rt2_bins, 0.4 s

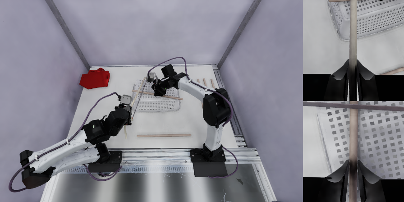R 381 -7 124, 16 69 -71, 97 -23 0, 14. L 200 143 205, 82 -26 -51, -30 -96 1, 10. Camera -114 14 860, 51 1 -86, -1 -100 -2

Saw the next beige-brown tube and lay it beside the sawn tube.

0 128 128 128 128 128 128 255 169 105 129 129 128 146 255
